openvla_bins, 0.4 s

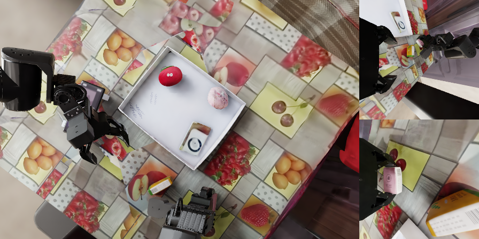R 89 255 921, 34 7 94, 14 -99 2, 70. L -177 91 809, 39 74 54, -88 47 -1, 89. Camera 937, 0 -2 -100

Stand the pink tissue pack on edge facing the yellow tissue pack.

128 128 121 128 128 128 123 128 128 128 128 128 128 213
